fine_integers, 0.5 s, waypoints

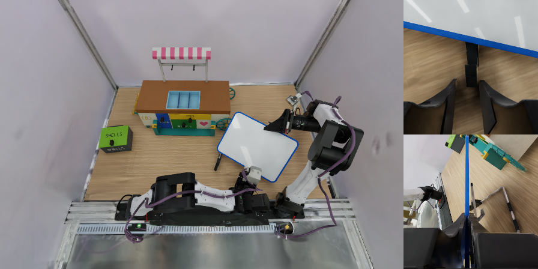R 313 -263 184, 30 94 -15, 53 -30 -79, 6. L 129 -171 19, 83 -30 -48, -35 -94 -2, 29. Camera -116 13 863, 51 2 -86, -1 -100 -2
31331,-26276,18414,-17513,-2901,-6988,566,12911,-17071,1909,25235,-4694,15098,2941

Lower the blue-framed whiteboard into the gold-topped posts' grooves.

31349,-26264,18463,-17496,-2914,-7014,0,10067,-14316,6526,25123,-4336,14556,2970
